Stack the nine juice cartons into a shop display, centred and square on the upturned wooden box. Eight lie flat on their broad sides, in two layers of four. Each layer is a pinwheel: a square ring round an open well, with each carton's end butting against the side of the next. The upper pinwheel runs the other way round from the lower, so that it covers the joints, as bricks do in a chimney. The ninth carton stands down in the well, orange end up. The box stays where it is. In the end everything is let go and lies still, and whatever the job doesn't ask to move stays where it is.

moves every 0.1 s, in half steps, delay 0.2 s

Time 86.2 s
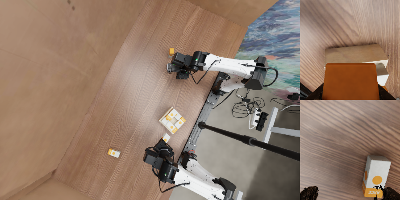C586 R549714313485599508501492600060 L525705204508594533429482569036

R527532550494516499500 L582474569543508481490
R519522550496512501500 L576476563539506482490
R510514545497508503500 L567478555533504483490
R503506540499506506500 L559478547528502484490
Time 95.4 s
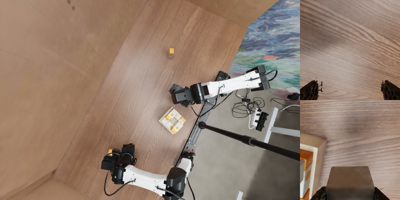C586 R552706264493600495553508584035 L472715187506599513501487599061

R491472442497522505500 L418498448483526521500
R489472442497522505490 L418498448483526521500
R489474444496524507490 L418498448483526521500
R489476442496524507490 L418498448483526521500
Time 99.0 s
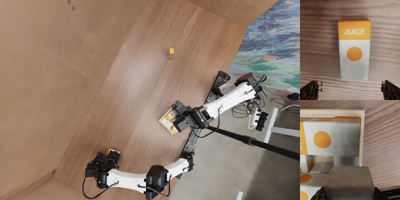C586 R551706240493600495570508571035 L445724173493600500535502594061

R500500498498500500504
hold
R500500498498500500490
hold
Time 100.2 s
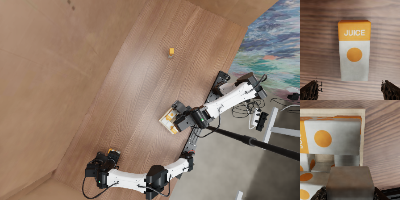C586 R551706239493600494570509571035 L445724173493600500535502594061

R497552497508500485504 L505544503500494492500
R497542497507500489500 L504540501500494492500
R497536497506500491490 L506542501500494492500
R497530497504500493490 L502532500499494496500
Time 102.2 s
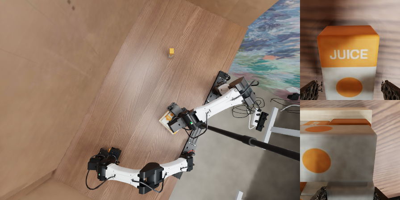C586 R550716238501600498571501571035 L445738174501600500535500594061

R498500500500500500504 L504504501
L504504501
R498498500500500500490 L504504501
L504504499
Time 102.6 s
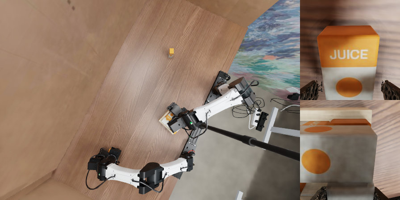C586 R550717238501600498571500571035 L445738174501600500534500594061

R498498500500500500504 L504504499
R498496500 L504504499
R498496500500500502490 L502504499
R499496498 L502504499
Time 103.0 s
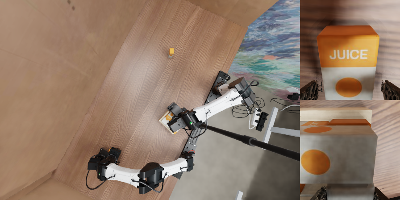C586 R550717238501600498571500571035 L445738174501600500534500594061

R500496500500500500504
hold
R498496500500500502490
hold
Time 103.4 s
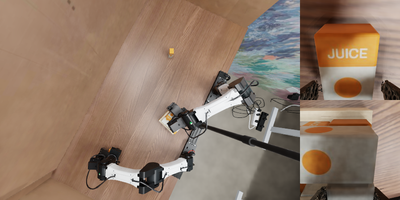C586 R549717238501600498571501571035 L446738174501600500534500594061

R500500500500500500504
R502500500500500500527 L500500500500500500467
R500500500500500500526 L500500500500500500467
R500500500500500500514 L500500500500500500485
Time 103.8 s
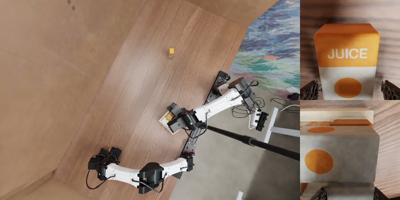C586 R549717238501600498571501571047 L446738174502600500534500594043

L500500500500500500492
L500500500500500500492
L500500500500500500492
R500482500497500505500 L494476501501500506490
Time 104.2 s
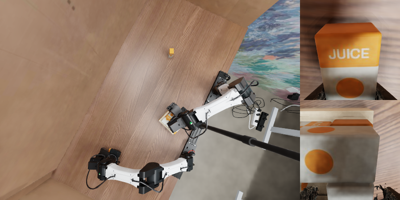C586 R549717238501600498571501571060 L446738174502600500534500594037

R498464500493500511500 L488452499501500513490
R498454500492500515500 L485442501501500515490
R498448500492500517500 L484430500502500517490
R500444500490500516500 L500418510502500519490
R502442500490500518500 L518406521504500517490
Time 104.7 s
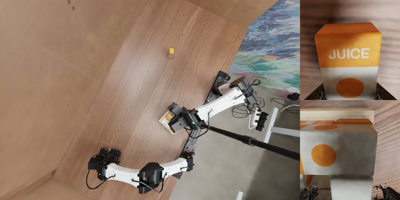C586 R549713238498600496571505570060 L446738174502600500534500594037

R504448528495496513500 L528402529504504519490
R508458555501492506500 L532408538506506520490
R505474575506486501500 L537420542506508518490
R502484579506480501500 L542428541507508516490
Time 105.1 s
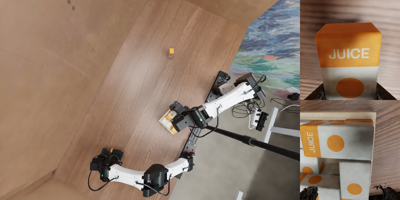C586 R548706240490599492571513570060 L452732176500600500535500594037

R504490579508476502500 L542430541507508516490
R508494580508472502500 L544430541509506514490
R511500583510470500500 L543432543508506516490
R511502585510470500500 L543434543508506516490
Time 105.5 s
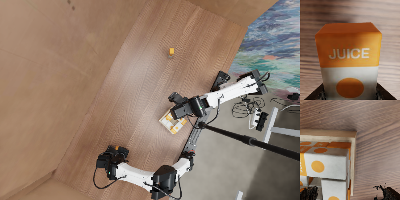C586 R546702254489599494567512573060 L462726181499600500540500592037

R511504585513470499500 L545436544509508514490
R511504585513470499500 L545440544511508515490
R511504585513470499500 L545442544511506515490
R513504585513470499500 L547442544511506515490
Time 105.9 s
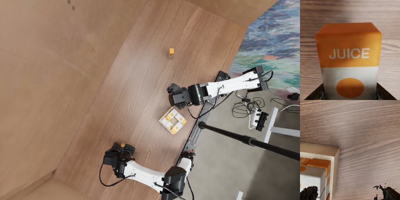C586 R545702266489599496561510579060 L470722186497600501544500590037

R513514583512470495500 L549444546511506515490
R512524581511468488500 L549446546511506513490
R501512576512470495500 L545448544511506513490
R485500572512470501500 L546452540511506513490
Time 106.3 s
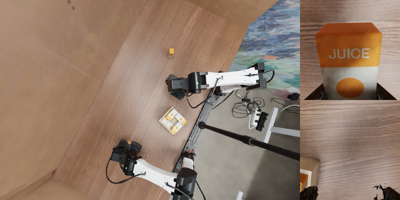C586 R544702280489599499553506584060 L480718192496600503548499588037

R481492555509474506500 L536458531512504511490
R480490559509474506500 L542458530510504509490
R484496568510474502500 L554458533511504507490
R486502579510474500500 L563456539511506507490
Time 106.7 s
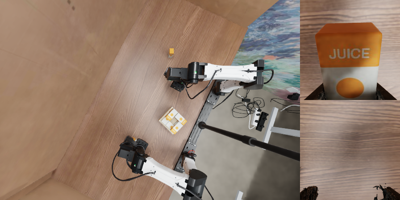C586 R543702293488599503544503590060 L488714197494600505551499586037

R487504581510472500500 L560454541510506509490
R489504582510472500500 L558458540512506509490
R489502582510470500500 L560462541510504509490
R489502580511470498500 L561462539511504507490
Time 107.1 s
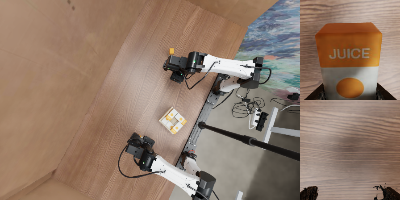C586 R542702307487599505537500593060 L498711202493599507556498583037

R489504580511470498500 L561462539511504507490
R489504580511470498500 L560464535511504507490
R491504582511472498500 L560466535511504507490
R489504582511472498500 L560468535511502507490
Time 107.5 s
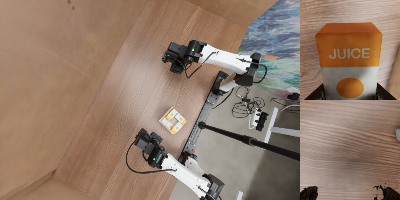C586 R541702319487599507528496596060 L507708207493599509560497580037

R489504580509472498500 L562470535511502507490
R488506577508470500500 L562472533511502507490
R488506575506470499500 L561472531511502507490
R488506575506470499500 L559474530511500507490
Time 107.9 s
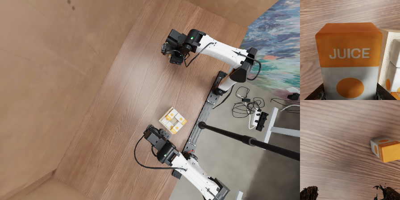C586 R540702332486599510519492598060 L518706213492599512564496577036

R487508573506472499500 L557476530509500506490
R491508547504478499500 L539480517507498506490
R495508540500480498500 L533482518509496506490
R495508538500482498500 L530484521511496507490
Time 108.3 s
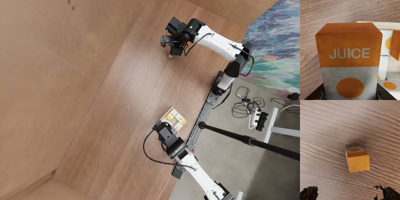C586 R539703346485598513509488599060 L528704219492599515568494573036

R497508538499484498500 L529482523511498507490
R502522517495488495500 L516488518509498506490
R500526500493490494500 L506494510505498505490
R500528490493492496500 L499498506
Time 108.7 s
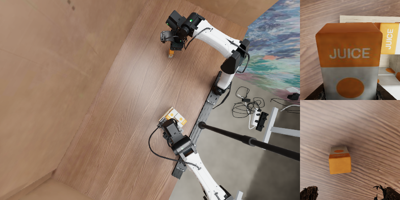C586 R540703353486598514503486599060 L533704222492598516568494573036

R501530488493494496500 L499498506503500503490
R503532486491496496500 L499500506
R506538485489496493500 L501502506500502500490
R506544483489496493500 L501502506
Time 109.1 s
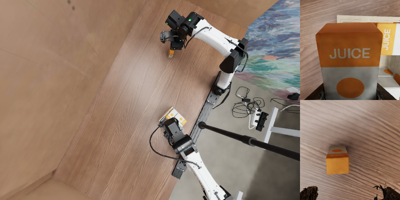C586 R540705354487598514501487599061 L534705223492599515568494573036

R508544483489496493500 L500500508
R506538485489496493500 L501494506
R503532486491496496500 L499494506
R503528486491496496500 L499494506
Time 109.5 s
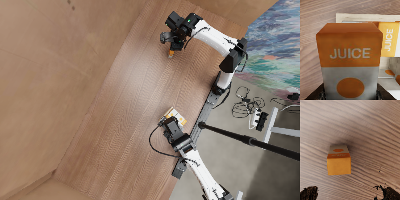C586 R540707353488599512501488599061 L534707223493599513568495573036

R503526486493496496500 L499492506
R503526486493496496500 L499492506
R503526486493496496500 L499492504
R503522488493496496500 L499492504
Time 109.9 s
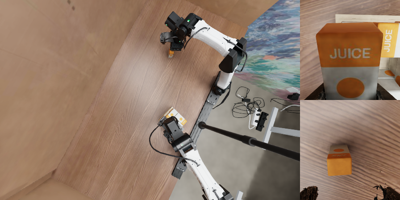C586 R540708353489599512501488599061 L534707223493599514568495573036

R500514492494498499500 L500494502
R499506494 L500494502
R499502496 L500494500
L500496500
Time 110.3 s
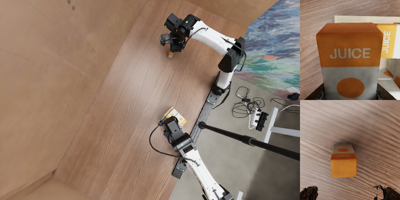C586 R541710352490599509500491600061 L534707224493599514569495573036

hold
hold
hold
R508510500499502494500 L500510500495502497490
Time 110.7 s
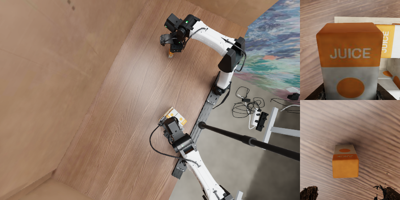C586 R541710352490599508499492600061 L534706224492599515569494572036

R515520497496506489500 L500522502489504495490
R517530498495506486500 L500534502483504492490
R515534499495506486500 L500544502482504490490
R506534501496506489500 L500540502483504492490
R497534503498506491500 L501536502485504492490
R497534503500506492500 L502532500485504492490
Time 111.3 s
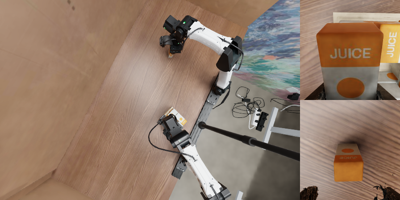C586 R541715351494600505499495600061 L534711224496600509569496572036

R499530504500504492500 L502528500487504493490
R501518506501504494500 L502520500491504496490
R501516506501504494500 L501514502495504497490
R500514508503504497500 L501512502494504499490
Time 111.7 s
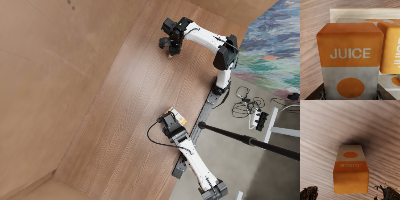C586 R542721351498600501501499600061 L535715224499600503569498572036

R500512508503504497500 L502514500495504497490
R501512506503504495500 L502514500495504497490
R501516504501504494500 L502512500495504497490
R499516504501502496500 L503512497493504496490
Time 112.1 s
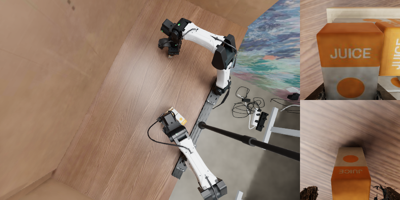C586 R541723351499600500501500600061 L535715224499600503570499571036

R498510501500500498500 L505512497493504496490
R498504501 L505512497493504496490
L503510497493504496490
R499502504 L501510496493502496490
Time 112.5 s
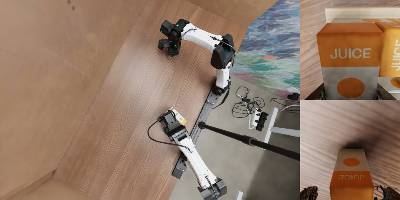C586 R541725351501600499501501600061 L535716225500600502570499571036

R499502504 L501510496495502497490
R499502504 L501508496495502497490
L501506496
hold
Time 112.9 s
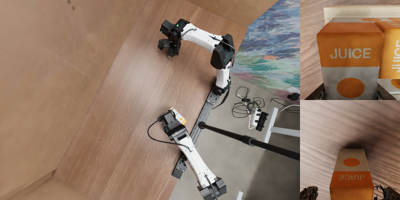C586 R542725351501600499501501600061 L536716225500600501571499571036

hold
hold
hold
hold
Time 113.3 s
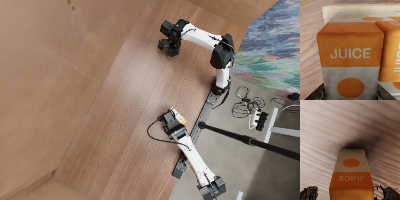C586 R542726351501600499501501600061 L536717224501600500571500570036

R498498501
R498498501
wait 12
R498498500500500500467 L500498502500500500526
R498498500500500500467 L500498502500500500526
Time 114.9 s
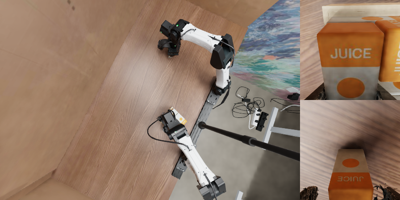C586 R541726351501600500501500600061 L536717224501600499571500570036

R500500500500500500486 L500498502500500500515
R500500498498500500493
R502500499498500500493
R502500499498500500493
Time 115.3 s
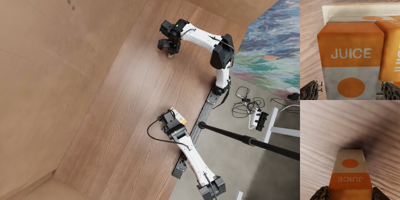C586 R541725351501600500501500600036 L536717224501600499571500570061

R498478501503500505490 L500486502507500504500
R495456503508500510490 L497472503513500507500
R495446505509500512490 L497462505516500510500
R495434505511500515490 L497456505520500511500
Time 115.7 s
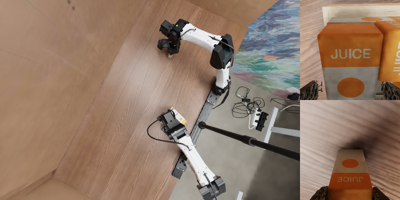C586 R541725351501600500501500600036 L536716225501600500571499570061

R501424478507498512490 L497450503522500513500
R507422452504494509490 L497444503525500514500
R508428430503490507490 L486438505523498514500
R513442419501488506490 L474434504520496511500
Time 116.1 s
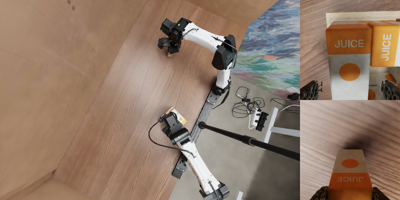C586 R540720351498600503500497600036 L535711225496600509571497570061

R516454415499486504490 L472450497515496508500
R518460416497486505490 L477468486509498504500
R516462415497486505490 L486484474
R516462413497486505490 L489492469502504500500
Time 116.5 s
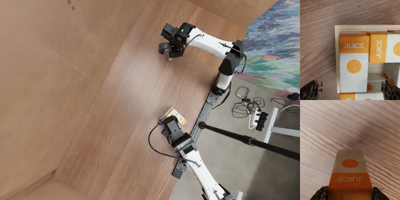C586 R540712339495600504492496600036 L532703225491598516570495571061

R517462411497486505490 L492498463500504500500
R517464411496486507490 L495508460497504497500
R518466414494488507490 L497510460
R518468414494488507490 L497512460
